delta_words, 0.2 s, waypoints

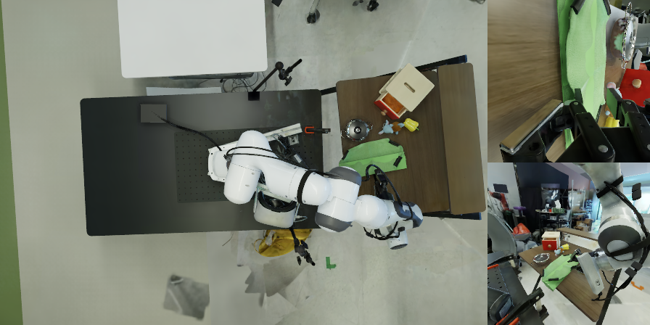R 581 1945 -100, -9 59 80, -8 -81 58, 36. Camera 1994, 0 100 -2, 100 0 0

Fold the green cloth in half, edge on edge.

R right 7 down 12 near 3 tipaway 1 tipright 1 close 1
